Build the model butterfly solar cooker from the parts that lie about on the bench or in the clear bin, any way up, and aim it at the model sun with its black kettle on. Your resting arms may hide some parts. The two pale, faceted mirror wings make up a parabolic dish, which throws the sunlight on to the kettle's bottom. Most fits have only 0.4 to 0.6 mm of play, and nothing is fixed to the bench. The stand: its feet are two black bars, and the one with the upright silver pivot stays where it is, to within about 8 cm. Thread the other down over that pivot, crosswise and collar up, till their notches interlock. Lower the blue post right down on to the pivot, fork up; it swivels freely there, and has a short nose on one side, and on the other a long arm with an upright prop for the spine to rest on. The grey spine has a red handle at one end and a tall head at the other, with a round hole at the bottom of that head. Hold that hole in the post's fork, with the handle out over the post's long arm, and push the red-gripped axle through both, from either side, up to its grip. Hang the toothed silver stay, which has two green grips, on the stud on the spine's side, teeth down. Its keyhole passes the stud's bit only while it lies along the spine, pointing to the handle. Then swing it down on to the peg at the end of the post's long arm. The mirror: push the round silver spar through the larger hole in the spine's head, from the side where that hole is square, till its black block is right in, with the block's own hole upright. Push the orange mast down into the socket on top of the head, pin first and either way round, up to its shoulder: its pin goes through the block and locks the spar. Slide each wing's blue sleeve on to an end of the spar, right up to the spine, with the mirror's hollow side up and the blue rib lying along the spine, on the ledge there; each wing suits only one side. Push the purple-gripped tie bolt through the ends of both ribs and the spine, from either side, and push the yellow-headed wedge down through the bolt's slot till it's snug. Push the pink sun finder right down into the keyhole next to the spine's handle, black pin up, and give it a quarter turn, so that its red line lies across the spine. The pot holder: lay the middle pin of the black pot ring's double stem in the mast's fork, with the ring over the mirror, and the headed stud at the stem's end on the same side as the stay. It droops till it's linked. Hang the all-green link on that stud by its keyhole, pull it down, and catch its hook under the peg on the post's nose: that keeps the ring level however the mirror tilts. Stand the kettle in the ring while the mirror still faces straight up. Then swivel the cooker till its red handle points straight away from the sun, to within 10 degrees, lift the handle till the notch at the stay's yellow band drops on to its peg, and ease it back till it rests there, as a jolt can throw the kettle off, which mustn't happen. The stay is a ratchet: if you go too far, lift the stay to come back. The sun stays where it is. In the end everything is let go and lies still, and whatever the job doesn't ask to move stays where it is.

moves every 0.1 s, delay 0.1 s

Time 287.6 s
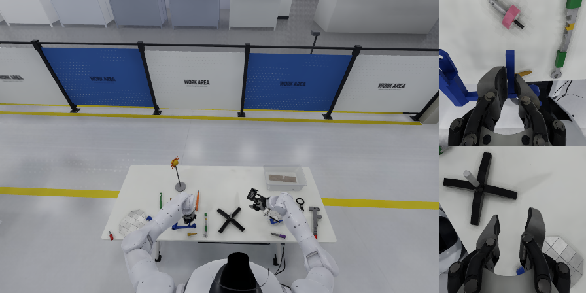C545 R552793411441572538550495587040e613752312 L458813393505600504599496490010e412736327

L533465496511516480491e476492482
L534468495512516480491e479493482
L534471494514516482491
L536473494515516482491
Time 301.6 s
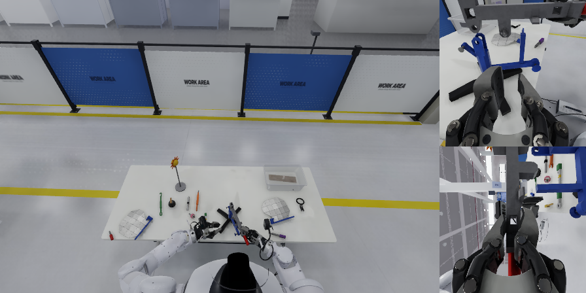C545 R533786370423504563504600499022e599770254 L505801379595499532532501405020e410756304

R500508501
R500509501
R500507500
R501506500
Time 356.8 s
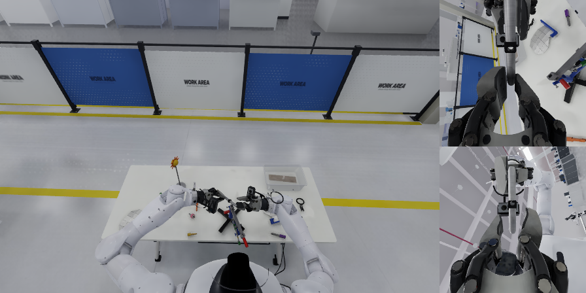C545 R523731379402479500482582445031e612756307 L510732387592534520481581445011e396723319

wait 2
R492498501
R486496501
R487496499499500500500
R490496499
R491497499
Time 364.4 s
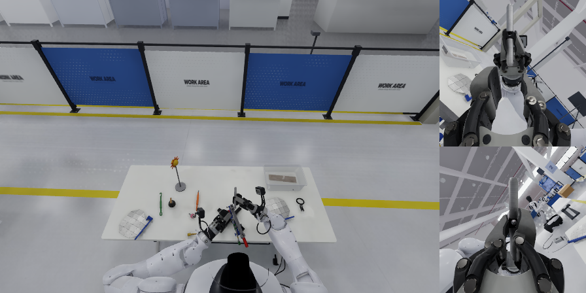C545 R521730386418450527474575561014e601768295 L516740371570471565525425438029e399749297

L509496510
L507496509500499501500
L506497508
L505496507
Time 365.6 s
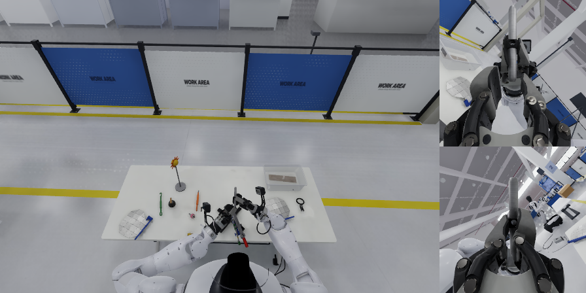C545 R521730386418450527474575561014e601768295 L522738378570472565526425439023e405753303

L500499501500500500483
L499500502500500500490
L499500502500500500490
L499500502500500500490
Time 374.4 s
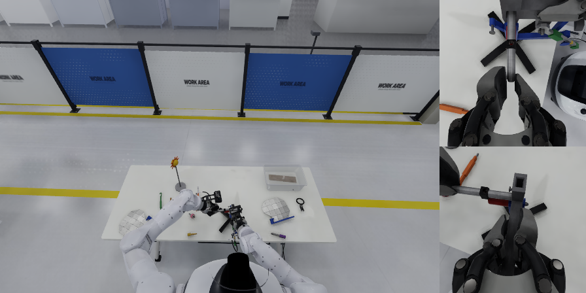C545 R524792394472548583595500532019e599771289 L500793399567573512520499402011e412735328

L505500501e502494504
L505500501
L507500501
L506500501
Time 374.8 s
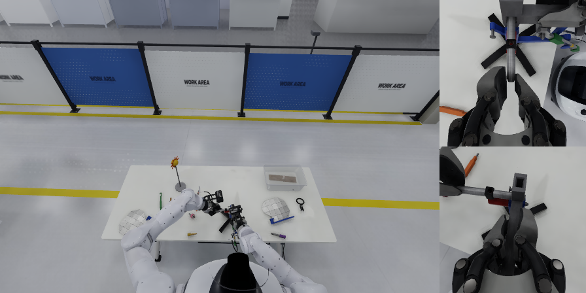C545 R524792394472548583595500532019e599771289 L502793399567574513520499402011e413734330

L506500501
L507501501
L506501501
L506501501
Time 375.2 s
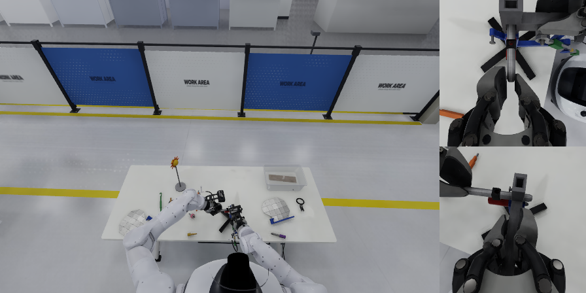C545 R524792394472548583595500532019e599771289 L505793400567573513520499402011e415734331

L507500501
L506500501
L506500501
L506501501
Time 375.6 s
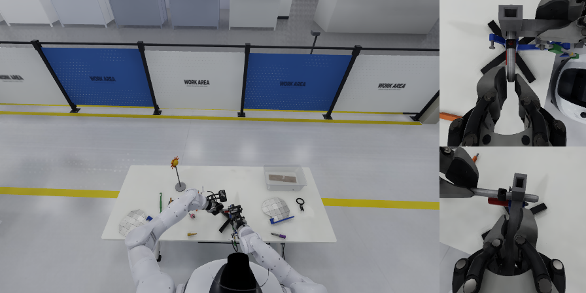C545 R524792394472548583595500532019e599771289 L507793400567573513520499402011e416735332

L505501501
L506501501
L507501501
L506500501
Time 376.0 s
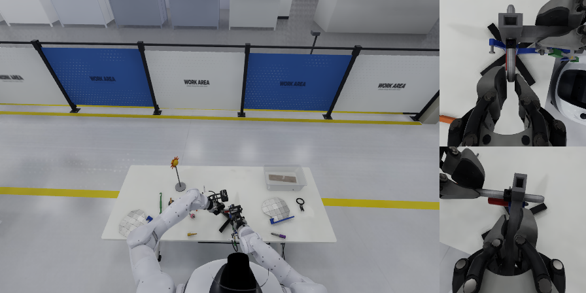C545 R524792394472548583595500532019e599771289 L509793400567573513520499402011e418735332

L505501501
L507501501
L506501501e503496504
L505501501e502496504
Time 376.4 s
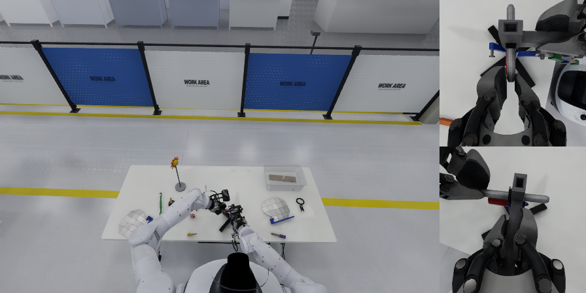C545 R525792395472548583595500531019e599771289 L511793401567574513520499402011e419735333

R498500499 L505500500
R498500499 L504500500
R498500499 L503500499
R498500499 L502500499
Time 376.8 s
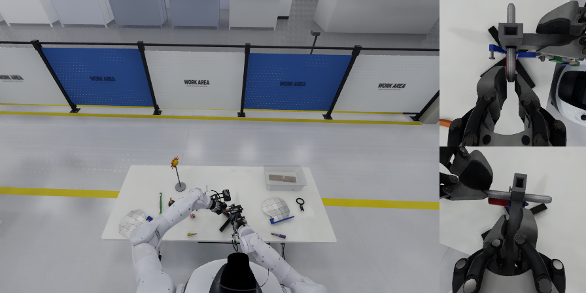C545 R525792395473548583595500531019e599771289 L512793401566574513520499402011e420734334

hold
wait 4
R499500499500500500514 L501500499500501499514
R499500500500500500509 L501500499500501499512
R500500500500500500506 L499501500500500500508
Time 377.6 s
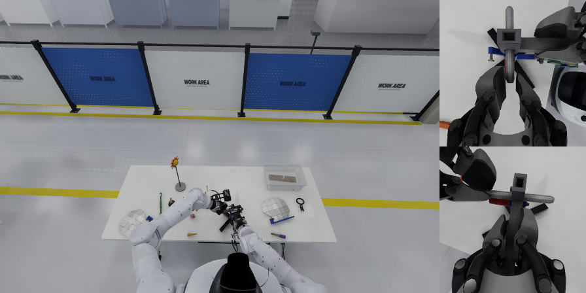C545 R524792394472548583595500532024e599771289 L513793401567573512519499402018e420734334

R502500501 L498501501
R502501501 L498501501
R502501501
R502501500
hold
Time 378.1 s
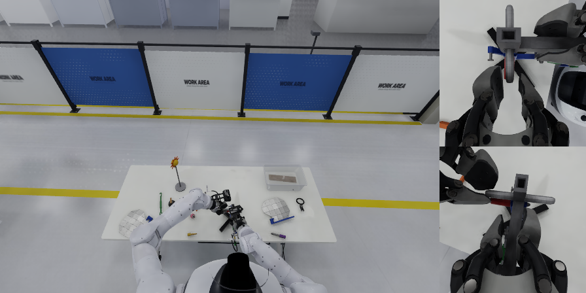C545 R524792394472548583595500532028e599771289 L513793401567573512519499402022e420734334

R502491498 L493492499
R502480497 L487485498
R501475498 L485482499
R500477498 L487483499
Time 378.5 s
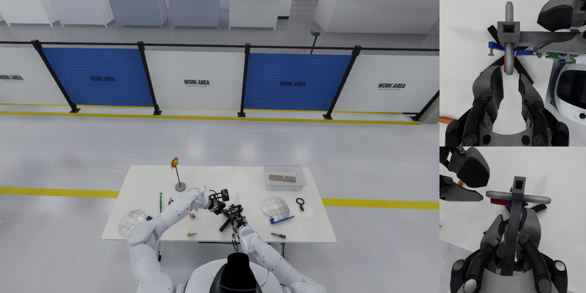C545 R525788393472549583595500532028e600771289 L510790400567573512519499402022e417733333

R501484498 L479497505496488504500
R501488499 L470510512492477508500
R501494500 L466521515492473509500
R500497500 L467526515492473508500
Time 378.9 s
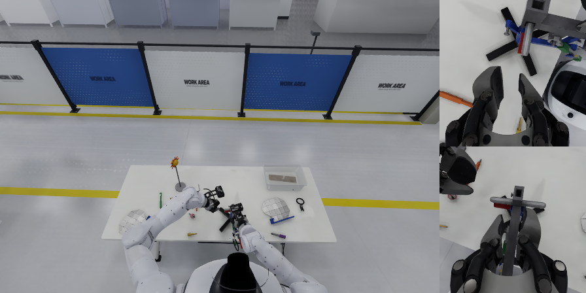C545 R525783393472549583595500532028e601770291 L500791404558579521541495409022e414731331

L466529515493472507500
L464530517494471506500
L464531517495471505500
L464531518496471504500
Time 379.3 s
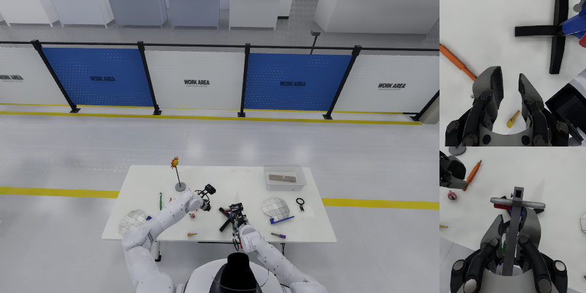C545 R525783393472549583595500532028e601770291 L485802412537586534575493434022e414734330

L466530518498471503500e511518497
L467530518499470503500e513520497
L472528514500471502500
L475524513502473502500
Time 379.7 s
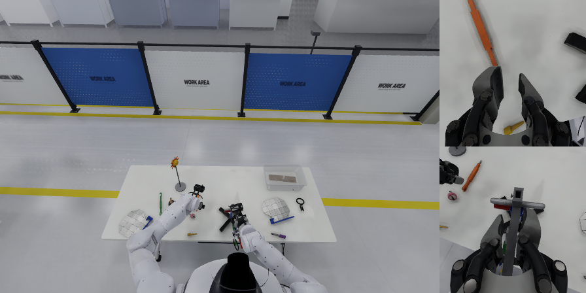C545 R525783393472548583595500532028e601770291 L470814420515588544596497473022e417740329

L484516509502481501500
L491511505501488501500
L497505502501494500500
L501502500
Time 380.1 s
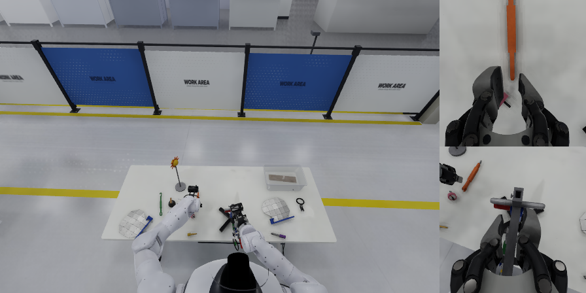C545 R525783393472548583595500532028e601770291 L463820424502587549600499497022e421744329

hold
L502499501
L502499501
L502499500
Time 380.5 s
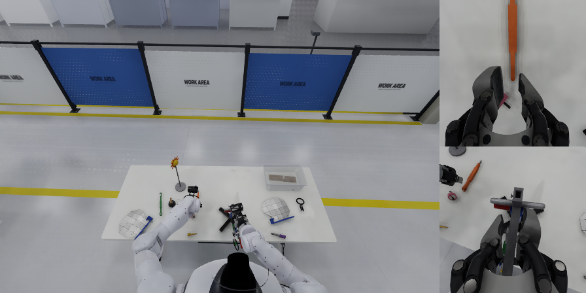C545 R525783393472548583595500532028e601770291 L463821423501587549600499498022e422744329

hold
hold
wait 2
L499509503
L499519506
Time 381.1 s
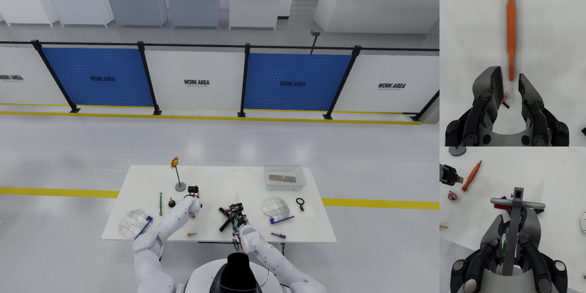C545 R525783393472548583595500532028e601770291 L463821424502587549600499498022e422744329

L500523505
L501521503
L501516502
L500513501
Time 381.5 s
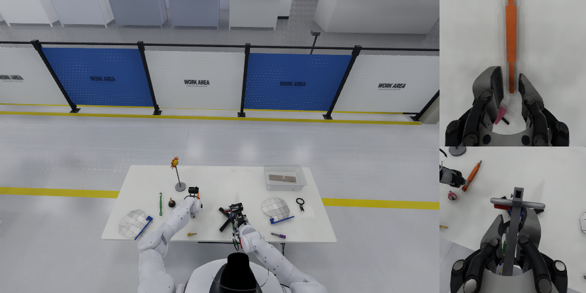C545 R525783393472548583595500532028e601770291 L463828427502587549600499498022e427746330

L500509500
L500506500
L501504499499500500478
L501502499499500500478
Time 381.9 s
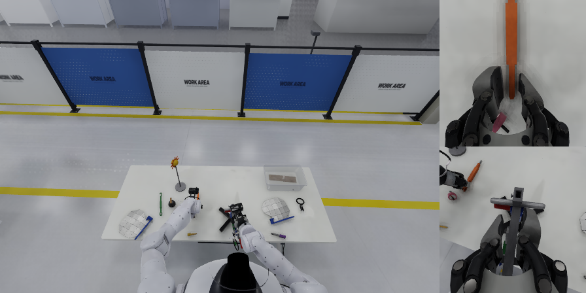C545 R525783393472548583595500532028e601770291 L463830427502587549600499498017e429747330

L500501499499501500489
L500501499500501500493
L499501499500500501493
L499501499500500501493
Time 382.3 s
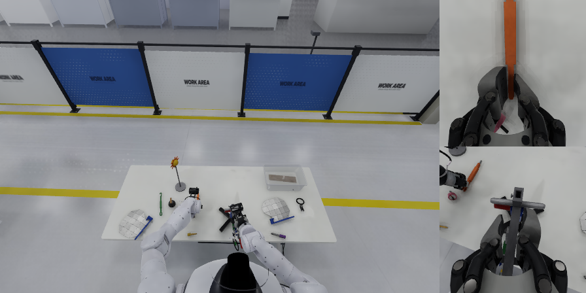C545 R525783393472548583595500532028e601770291 L463831427502587549600499498008e429747331

L500490499
L500480500
L499476503
L499478503
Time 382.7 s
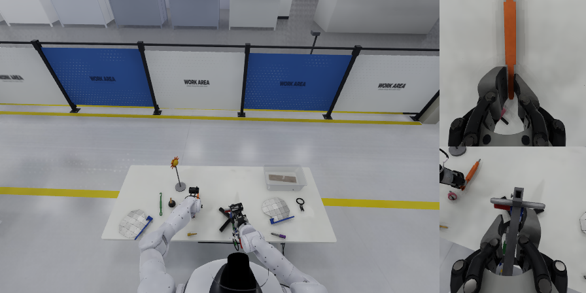C545 R525783393472548583595500532028e601770291 L463827426502588548600499498008e427746331

L499485502
L499488502
L499494501
L499497502
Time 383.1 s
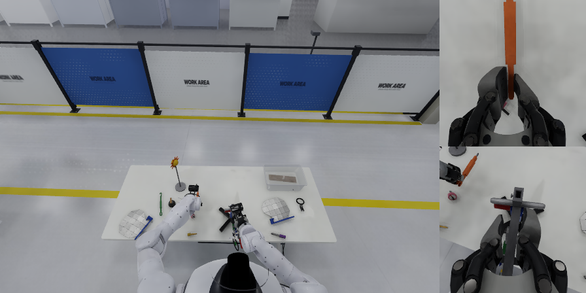C545 R525783393472548583595500532028e601770291 L463822426502588548600499498008e425744331

L499498501
L499498501
L499498501
L499499501
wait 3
R499486501509493496504 L511478492500504491493
R498471502518485491500 L523456482500508483493
R498465502522483489500 L526445478501509481493
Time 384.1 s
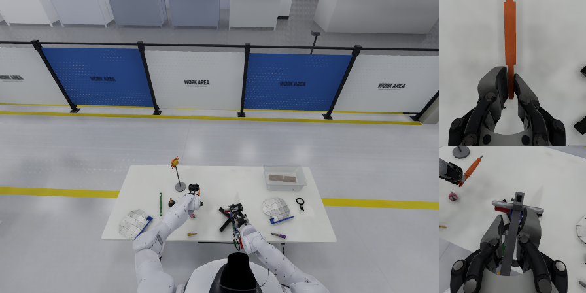C545 R525779393468542585592493538030e604769290 L467815424511587548599491494008e421743329

R498464501524484489500 L526447476501509482493
R497466500524485489500 L526448476501509483493
R497467501524487489500 L526448476501508484493
R497467502526488489500 L527448476501508484493
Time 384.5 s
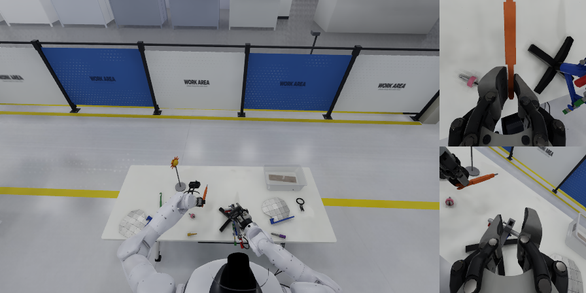C545 R524764393454519587578463550031e615762291 L478793415538580545592466482008e409740322

R498469501526489489500 L527448476500508485493e491503488
R499473502526492489500 L526448476500508485493e495504490
R498474503527493489500 L529447476501508484493
R498476503527495490500 L528447476501508485493
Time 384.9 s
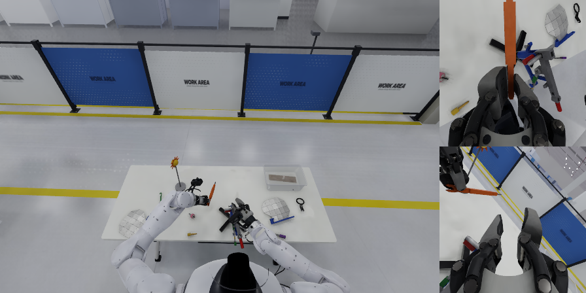C545 R522750394442494581563433539031e620757293 L489772405560569540580447472008e405740318

R500477504528496491500 L527447476500508485493
R499480503528497491500 L527447477500509483493
R500483504528499492500 L527447477500509483493
R499485503529501494500e487508508 L527451477500509483493
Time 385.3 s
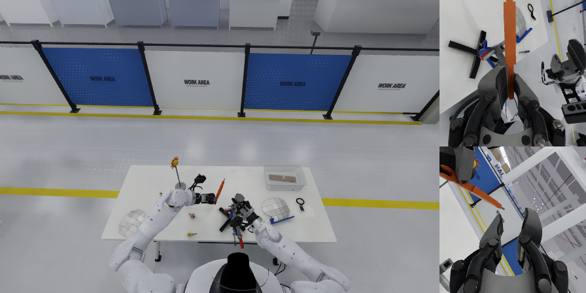C545 R522740394435470570550414510031e620756296 L500750395579553531562430463008e405740318

R499488504529502494500e483509510 L526453478500509483493e512513502
R500491505527503496500 L519467484500507487493e512513502
R502492506526504497500 L514476489500505490493
R501496505519503498500 L507489494499503495493
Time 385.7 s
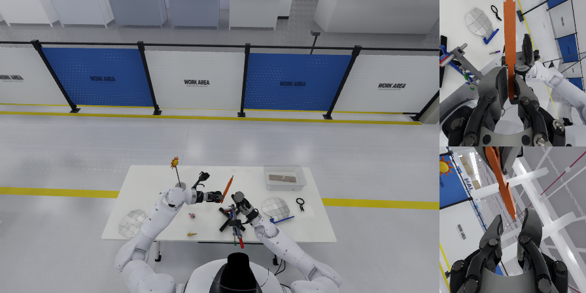C545 R521734394434449554543414472031e615759300 L508733388590536522543420458008e408744318

R501499505512503498500 L503497497
R501499503506502499500
R501499503e495504498
R501499502e496504498
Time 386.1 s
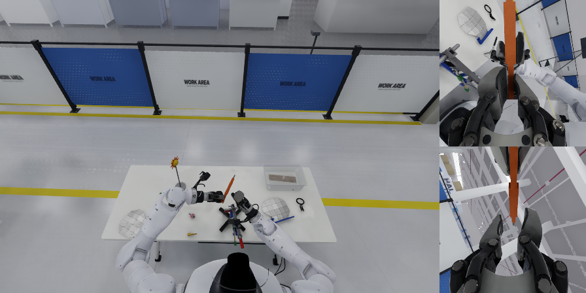C545 R520734394433442547540419458031e611760303 L509732387592534521540419457008e409744319

R502500502
R501501502
R501501502
hold
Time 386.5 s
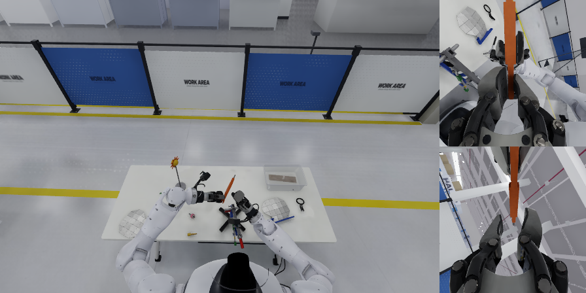C545 R521734395434442548540419457031e610761303 L510732387592534520540419458008e409744319

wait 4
R494495504499500499500
R488489508498500499500
R487485508499500499500
R488487507
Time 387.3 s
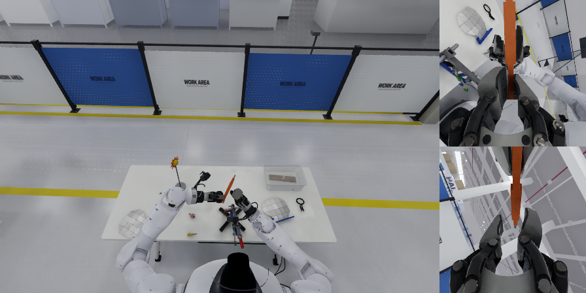C545 R518732397433444549539417459031e609761304 L510732387592534520539418458008e409744319

R490490505
R492493504
R495497503
R496499501
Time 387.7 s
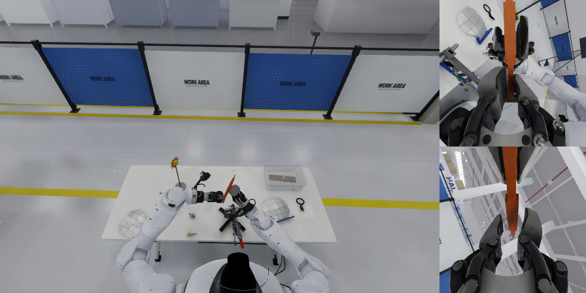C545 R515728400433444549539418459031e606760307 L510732387592534520539418458008e409744319

R497500500499500499469
R498501500499500499469
R499500498500499500481
R499500498501499500487
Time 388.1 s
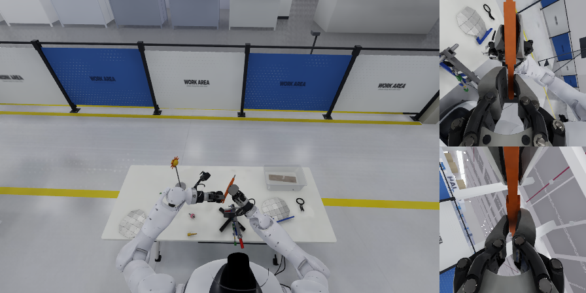C545 R514728400433445550539417460014e606760308 L510732387592534520539418458008e409744319

R499500499501500500487
R499500499500500499487
hold
hold
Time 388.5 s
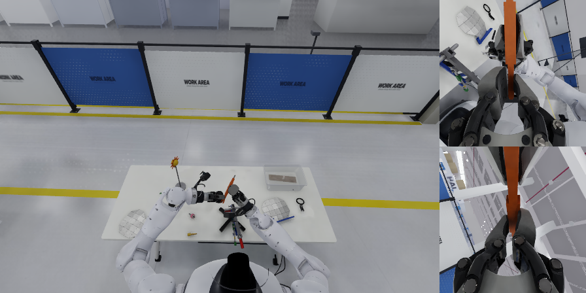C545 R514728400433445550538417460014e606760308 L510732387592534520539418458008e409744319

hold
hold
L500500500501499500514
L500500500501499500510
L500500500500500500508
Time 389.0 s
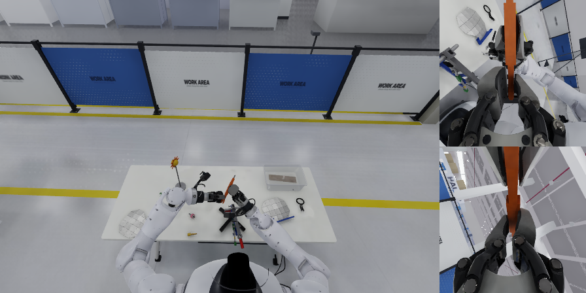C545 R514728400433445549538417460014e606760308 L510732387592534521539418458013e409745318

R501500502
R501499502
R501499501
R501500501
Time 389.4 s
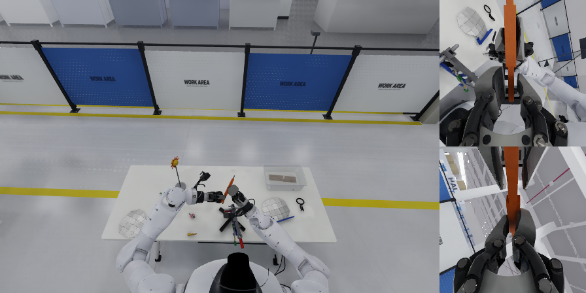C545 R514728400432445549538417460014e606760308 L510732387592534521540418458017e409745318

hold
L493497498
L487494497
L485495497
L491499498
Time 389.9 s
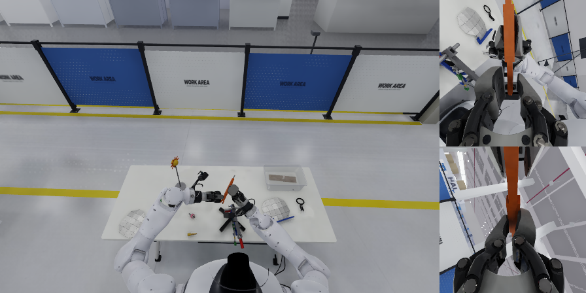C545 R514728400433445549538417460014e606760308 L507730386592533521539418457017e407744317

L493500498
L493499497
L492498497
L493498498
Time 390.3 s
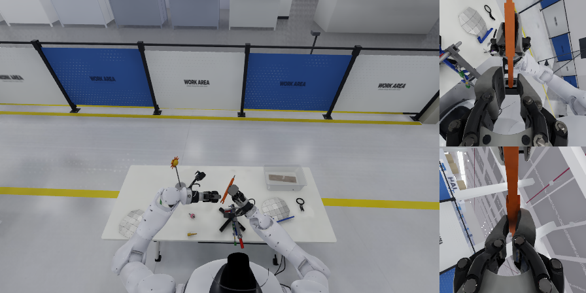C545 R514728400433445550538417460014e606760308 L504729386592533521539418458017e405743316

L494499498
L494500498
L494500498
L496500499
